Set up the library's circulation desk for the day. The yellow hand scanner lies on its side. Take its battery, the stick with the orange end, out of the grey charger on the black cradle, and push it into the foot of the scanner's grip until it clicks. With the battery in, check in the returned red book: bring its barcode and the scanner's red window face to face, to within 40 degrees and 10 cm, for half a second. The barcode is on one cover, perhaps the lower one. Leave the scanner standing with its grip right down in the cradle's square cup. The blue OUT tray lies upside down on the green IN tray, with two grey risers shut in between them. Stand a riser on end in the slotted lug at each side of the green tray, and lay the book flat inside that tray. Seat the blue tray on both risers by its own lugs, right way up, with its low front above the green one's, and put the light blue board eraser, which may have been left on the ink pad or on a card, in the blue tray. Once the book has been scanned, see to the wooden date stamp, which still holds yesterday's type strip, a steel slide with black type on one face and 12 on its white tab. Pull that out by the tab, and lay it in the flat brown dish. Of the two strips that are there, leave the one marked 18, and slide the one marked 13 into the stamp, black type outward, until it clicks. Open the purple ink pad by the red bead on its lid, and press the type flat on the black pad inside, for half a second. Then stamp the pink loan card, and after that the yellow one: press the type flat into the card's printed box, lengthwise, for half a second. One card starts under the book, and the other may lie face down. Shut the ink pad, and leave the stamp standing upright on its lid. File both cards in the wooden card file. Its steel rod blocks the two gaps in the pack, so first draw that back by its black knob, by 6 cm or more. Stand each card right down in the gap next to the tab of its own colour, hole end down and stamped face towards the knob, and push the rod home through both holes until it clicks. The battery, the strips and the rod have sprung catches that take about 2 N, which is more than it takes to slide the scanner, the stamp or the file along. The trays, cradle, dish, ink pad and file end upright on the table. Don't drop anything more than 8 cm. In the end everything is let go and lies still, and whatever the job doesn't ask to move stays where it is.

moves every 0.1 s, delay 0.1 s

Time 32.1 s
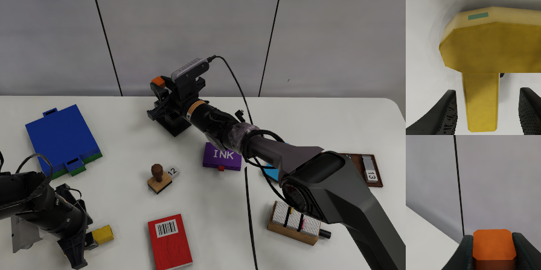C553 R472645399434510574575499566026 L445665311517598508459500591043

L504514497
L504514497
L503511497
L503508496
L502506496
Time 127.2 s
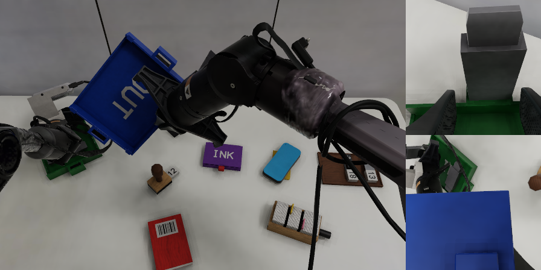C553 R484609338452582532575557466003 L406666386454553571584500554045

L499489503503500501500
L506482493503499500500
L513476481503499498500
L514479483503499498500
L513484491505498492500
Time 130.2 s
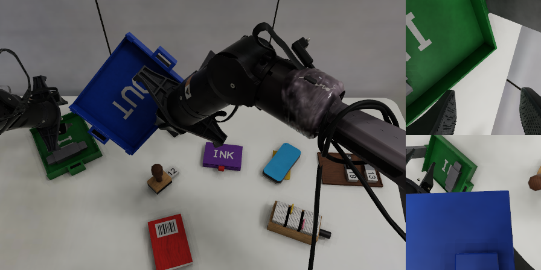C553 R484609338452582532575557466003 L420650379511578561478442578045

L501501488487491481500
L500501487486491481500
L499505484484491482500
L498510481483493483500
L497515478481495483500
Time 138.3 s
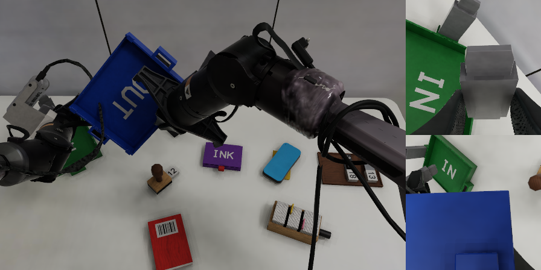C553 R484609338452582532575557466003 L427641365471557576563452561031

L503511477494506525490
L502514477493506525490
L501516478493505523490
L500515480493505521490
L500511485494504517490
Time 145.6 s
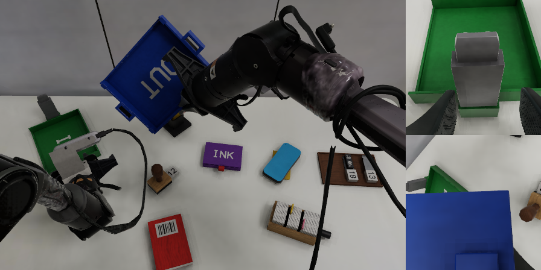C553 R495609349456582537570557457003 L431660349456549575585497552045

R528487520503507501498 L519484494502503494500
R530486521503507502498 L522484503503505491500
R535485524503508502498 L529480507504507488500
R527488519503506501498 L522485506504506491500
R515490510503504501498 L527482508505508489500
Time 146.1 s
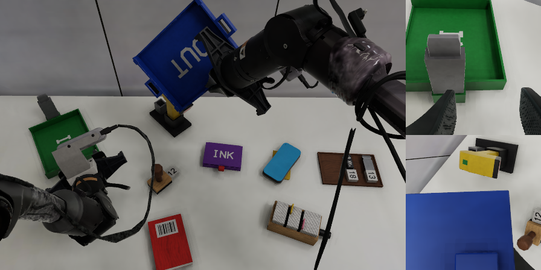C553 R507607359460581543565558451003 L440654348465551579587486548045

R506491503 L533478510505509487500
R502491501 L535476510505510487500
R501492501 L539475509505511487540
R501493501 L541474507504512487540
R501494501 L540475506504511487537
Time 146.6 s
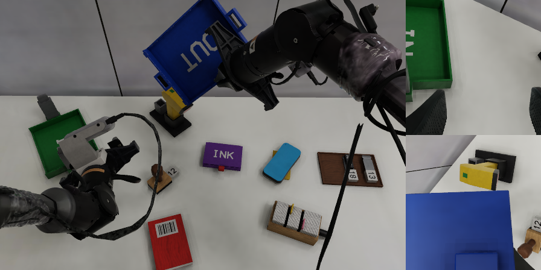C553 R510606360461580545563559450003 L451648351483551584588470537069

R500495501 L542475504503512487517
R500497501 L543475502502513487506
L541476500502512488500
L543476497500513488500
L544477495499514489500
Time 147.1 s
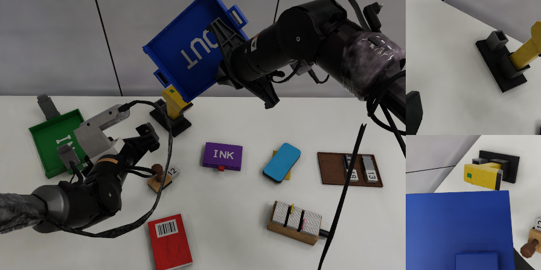C553 R510605360460579546563560450003 L467640352505551586586454523096

L542478494499513490500
L542481490498514490500
L544482487497515490500
L539484487497513492500
L539486483495514493500
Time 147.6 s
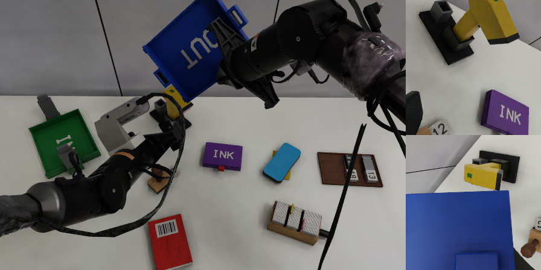C553 R510605360460579546562560450003 L483635348527554580582443510096

L540488479493514494500
L534490481494513495500
L533493477492513496500
L533495473490513497500
L527495477492511498500
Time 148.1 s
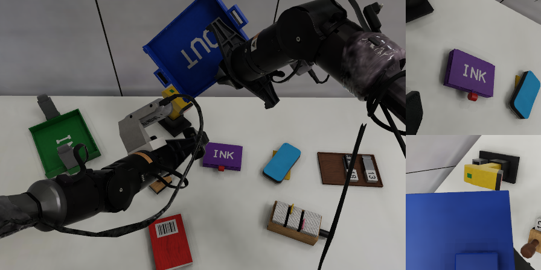C553 R510605361460579546562560450003 L496634340543560567579439504096

L525498473491511499500
L524500469489511501500
L519498475491508501500
L515501473490507503500
L512505470488506505500
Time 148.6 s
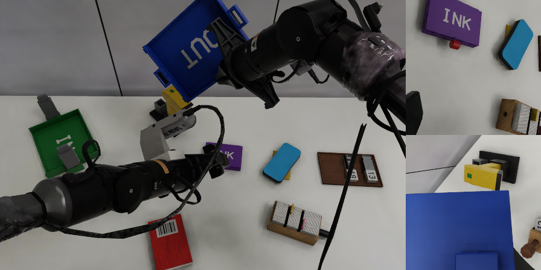C553 R510605361460579546562560450003 L504637329551571550580440503096

L508510466486505509500
L503514465486504511500
L496517468486502513500
L491520471487500514500
L486522474489499516500
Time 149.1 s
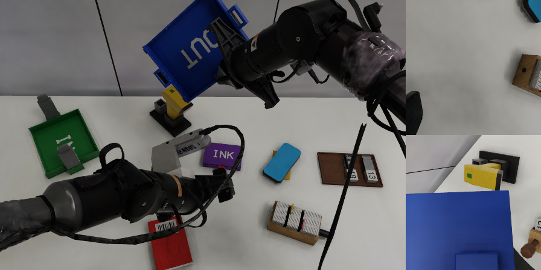C553 R510605361460579546562560450003 L505643316542585532588453511096

L483523476490498517500
L480522479492496517500
L479522482493496517500
L486514488496497511500
L486512490497497511500
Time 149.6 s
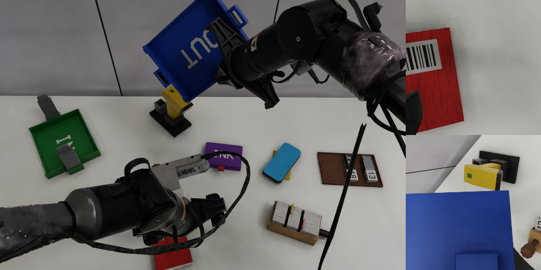C553 R510605361460579546562560450003 L498653308519596521595476520096

L486511491497497510500
L485511490497497511500
L489508492498499508500
L491506493499499506500
L492505494499499506500
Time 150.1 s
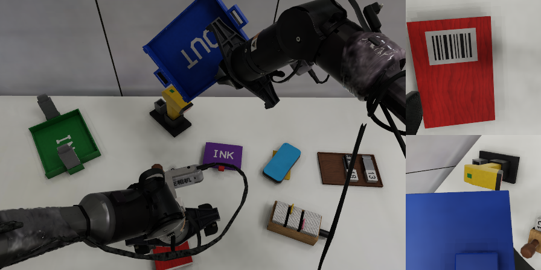C553 R510605361460579546562560450003 L492657305506598518596489525096

L491506494499499506500
L490507494498499506500
L491506494499499506500
L491506493499499506500
L490506493499499506500
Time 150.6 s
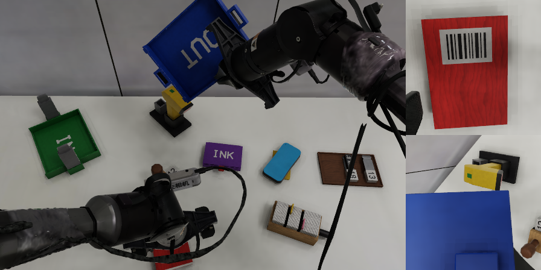C553 R510605361460579546562560450003 L490659304500599517596495528096

L493505494499500505500
L495503495499501503500
L497502496
L498501496
L498501497
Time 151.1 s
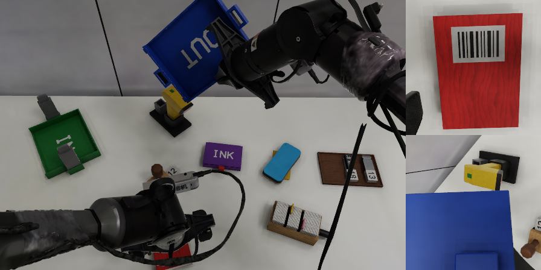C553 R510605361460579546562560450003 L488660303496599517596499529096

L498501497
L498500497
L499500498
hold
hold
hold
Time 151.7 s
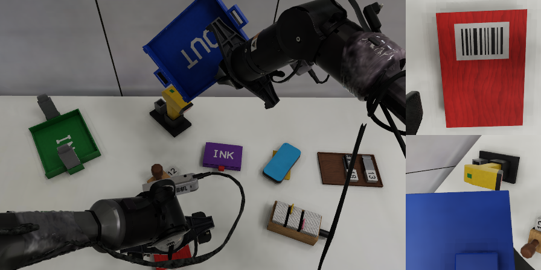C553 R510605361460579546562560450003 L488661303495599516596500528096

L499507502
L497513504500499501500
L497517505
L498513506
L500511506
L501510505
L501510505
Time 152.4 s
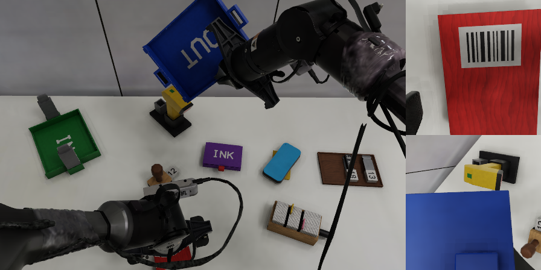C553 R510605361460579546562560450003 L486665303493599515596503527096

L500510505
L500510505
L500510505
L501508504
L501505504
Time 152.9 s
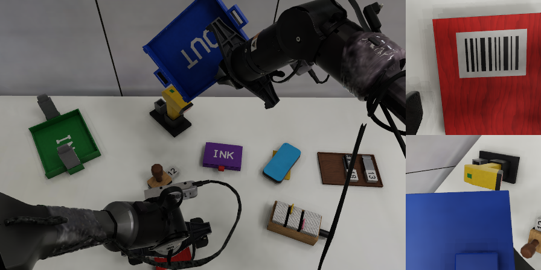C553 R510605361460579546562560450003 L486669303493599515596503527096

L501503503
L500502503
L500502503
L500502503500498499460
L501501502500499499460
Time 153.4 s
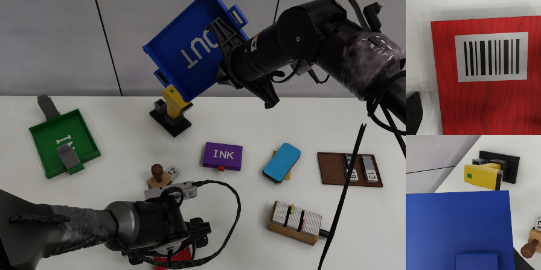C553 R510605361460579546562560450003 L486670304493599516596502528089

L501501501500499499460
L501500501500500499460
L500500501500500499460
L500500500500500500460
hold
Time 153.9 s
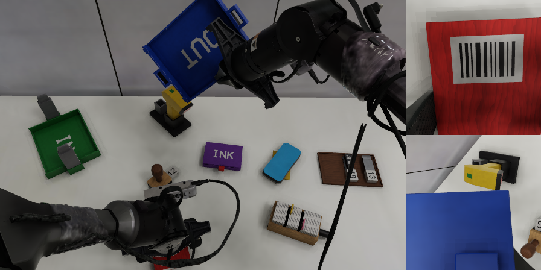C553 R510605361460579546562560450003 L486670304494599516596502528072

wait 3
L500485501
L500470503500499499490
L497456519503497496490
L495448535505493494490
L488446547506491493490
L484446551506491493490
L477448550506491493490
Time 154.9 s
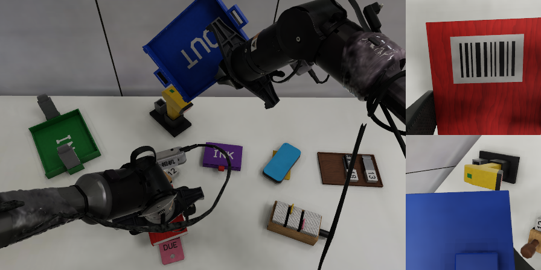C553 R510605361460579546562560450003 L483654317498598521593494536072

L473449549506491494490
L473457541505493496490
L475463534504495497490
L476468529504496498490
L484474520503497498490
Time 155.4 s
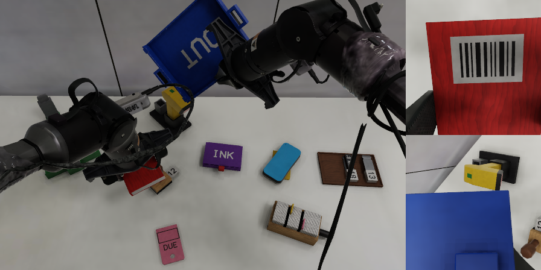C553 R510605361460579546562560450003 L471640335501596526587487547072

L482476519503497498490
L478476520502497498490
L473474523502496499490
L478478519502497499490
L477483517501497500490
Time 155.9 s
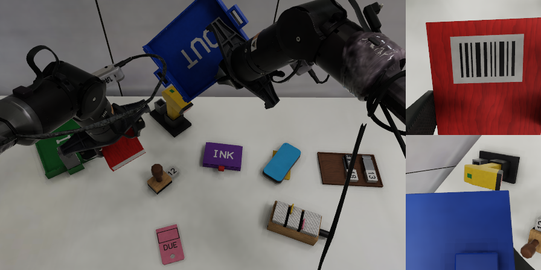C553 R510605361460579546562560450003 L461632345500596530584484552072

L473486517500498500490
L469485519500497500490
L475487515
L474489514500498500490
L471491514500498500490
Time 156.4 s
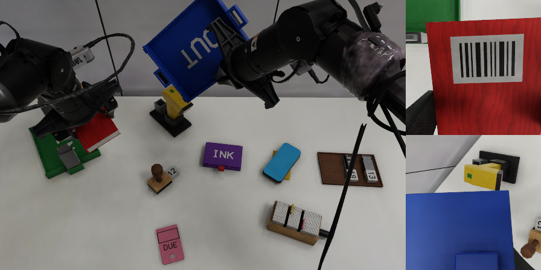C553 R510605361460579546562560450003 L448628352498595530581484557072

L466492516499498501490
L473492513
L473493514
L471494515500500501490
L467494518501499501490
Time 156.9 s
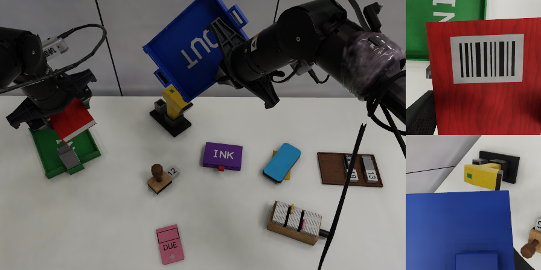C553 R510605361460579546562560450003 L435628358495596528579486560072

L474494514
L475498515
L474503517500501501490
L471506521500502502490
L478504516
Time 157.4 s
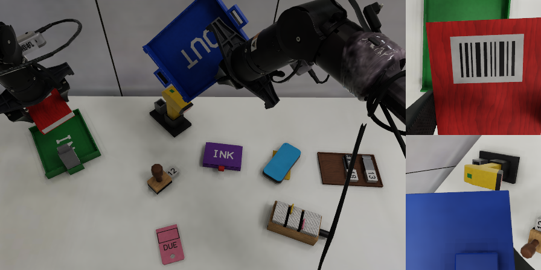C553 R510605361460579546562560450003 L422631365493596527578488561072

L485512512499503502490
L490521511498503502490
L492529513497504502490
L494521511498504502490
L499521509498504502490
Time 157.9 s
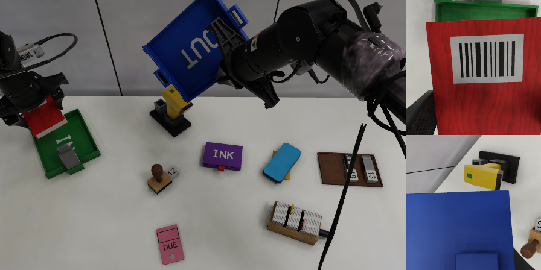C553 R510605361460579546562560450003 L415642368492597522580493560072

L502524507498505503490
L504530507497505503490
L505524505498505502490
L508525502497505502490
L509523502497505502490
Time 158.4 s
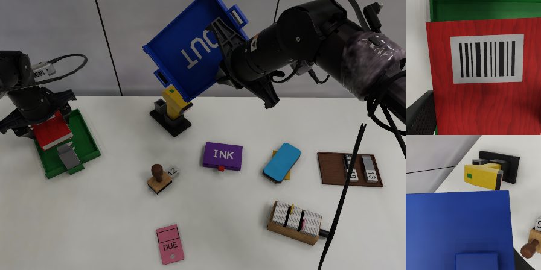C553 R510605361460579546562560450003 L414655369491598516582498558072

L509522502498505502490
L508514502499504501490
L507511503500503501490
L505508504
L505508504
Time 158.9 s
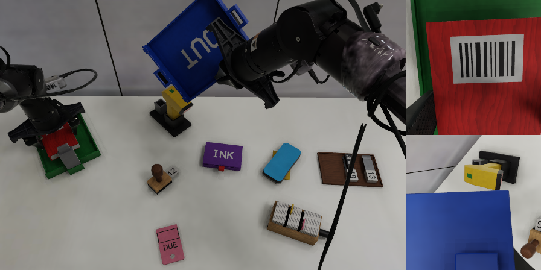C553 R510605361460579546562560450003 L415665368490599512583501555072

L505507503
L505503503
L505502503
L505502503
L505503503
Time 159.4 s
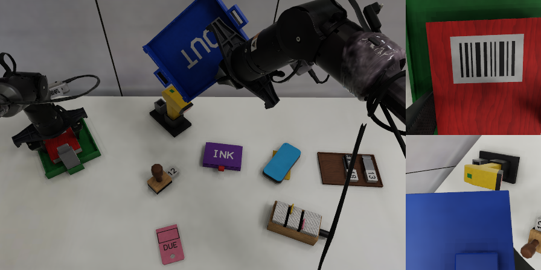C553 R510605361460579546562560450003 L415669368490599512584502554072

L505503503
L505501503
L505500502
L505500501
L505500501
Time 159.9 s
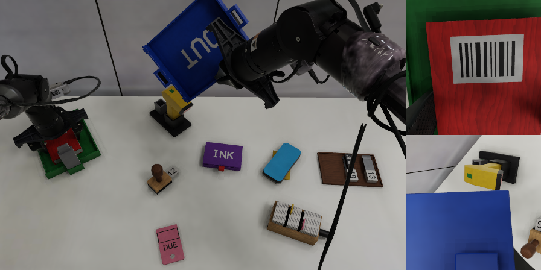C553 R510605361460579546562560450003 L415670369490599513584501554072

L505500501
L505500501
L505500501
L505500501
L504500500
L502500500
hold
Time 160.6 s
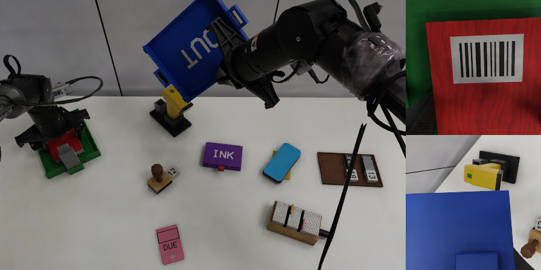C553 R510605361460579546562560450003 L416670369489599514585502553072

hold
hold
L500500500500500500522
L500500500500500500522
L500500500500500500518
hold
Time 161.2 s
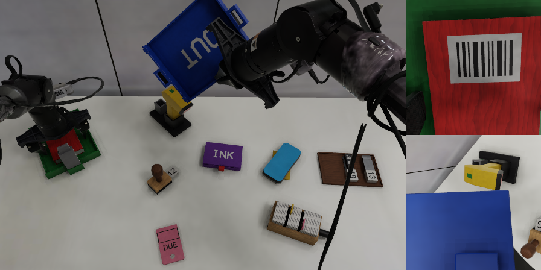C553 R510605361460579546562560450003 L417670369490599514585502553091

L498498500
L498498500
L498499500
L502484498500502500500
L506470496501503500500
L507464495502504500500
L516466498506510500500
L524473500509516501500
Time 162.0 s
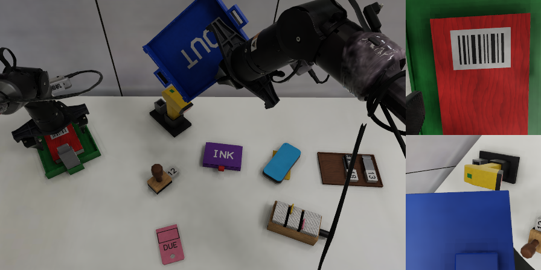C553 R510605361460579546562560450003 L418663368489598516586501551092

L530478502511520501500
L533478504513522501500
L532477503514522502500
L531477501515522502500
L531478499515521503500
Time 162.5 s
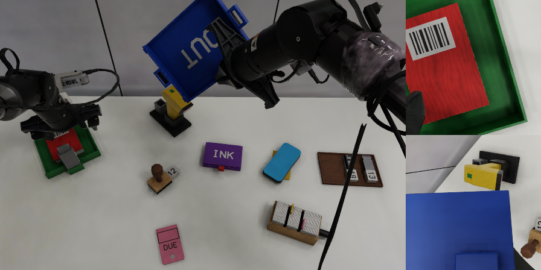C553 R510605361460579546562560450003 L428655367494595531597498526092

L530478498515521503500
L530478495515520503500
L529478493515520504500
L529478491515520504500
L528479490515519504500
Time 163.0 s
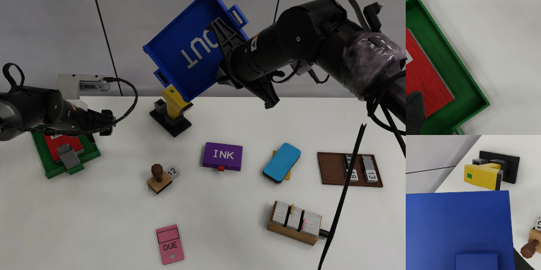C553 R510605361460579546562560450003 L439649364501588548600500497092

L527479488516519505500
L525479487516518505500
L524479485516518505500
L523479484516518506500
R492513496495497500498 L520481483516516506461
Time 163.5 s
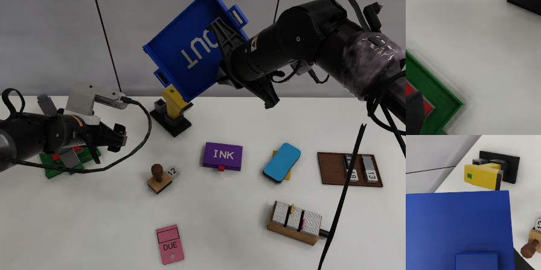C553 R510605361460579546562560450003 L449643357510578562595510472092

R484525491491495501498 L518483484515514505461
R481530490490493500498 L514486487512511504476
R477538485487492500498 L513487486512510504495
R475541482486491500498 L512487484512511505500
R477537482487492501498 L511488484512511505500
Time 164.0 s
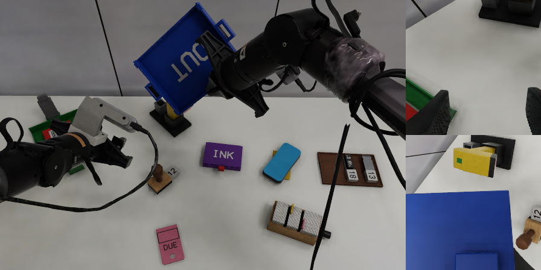C553 R504612358457582537565557449003 L455640350517568571589521459054

R477538480486492501498 L511488483512512505500
R478537480486492501498 L511489482512511506500
R480537480486492501498 L510490483511510505500
R487527484489494500498 L507492489508507504500
R489522486491495500498 L505493491507505502500
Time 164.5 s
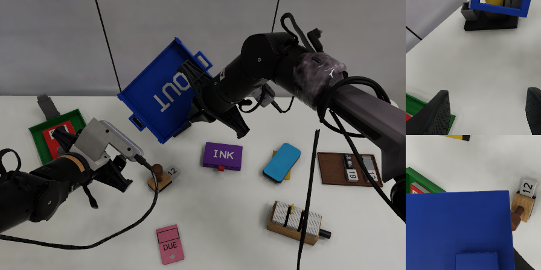C553 R496625352452586520568550447003 L458638342523560576579535449054

R490520487492496501498 L505494491507505502500
R490519487492496501498 L504495490507505502500
R491518487492496501498 L504495492506504502500
R493518488492496500498 L504494493505504502500
R494517488493496500498 L504494494505503502500
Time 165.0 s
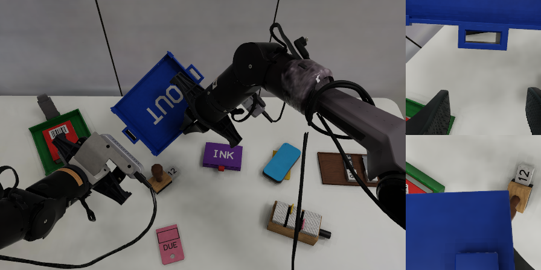C553 R493630350450586513569548446003 L459638338525557578575540447054

R494515488493497500498 L503495495504503501500
R494514489493497500498 L502495496504502501500
R495514489493497500498 L502495496504502500500
R496513490494497500498 L502495497504502501500
R497509491495497500498 L502495498503502500500
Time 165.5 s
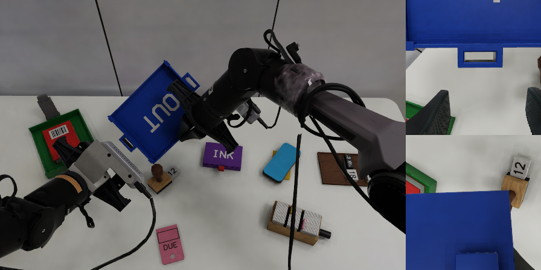C553 R491633348450586508570546445003 L460638336526555579572543446054

R498507492496498499498 L502495499503501500500
R499507493496498499498 L502495500
R499507493496498499498 L502495501
R499507493496498499498 L501495501
R500506494497499499498 L501496501
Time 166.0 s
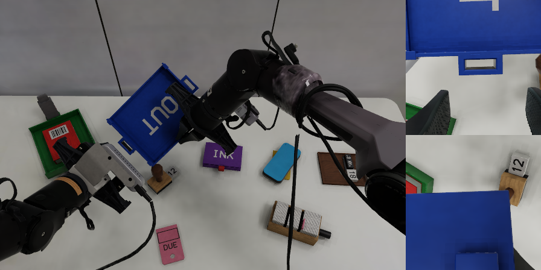C553 R490634347450586506570545445003 L460637335527554580571545446054

R499503496 L500497500
R499501498 L500499500
hold
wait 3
L503505505
L506508510
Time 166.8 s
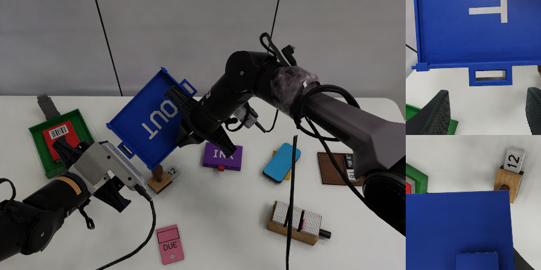C553 R490635346450587504571544445003 L460636336527552581571545446054

L507510512499500500500
L506506510
L505504510
L504504510
L504504511
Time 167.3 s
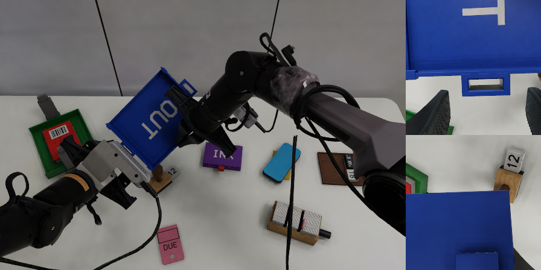C553 R490635346450587504571544445003 L462639338527553580571545446054

L504504511
L504504511
L503505510
L502503508
L502501505
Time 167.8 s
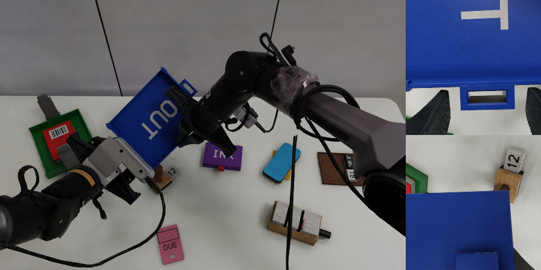C553 R490635346450587504571544445003 L463641341527553580571545446054

L501500504
L501500504
L501500504500500499460
L501500504500500499460
L500500503500500500461
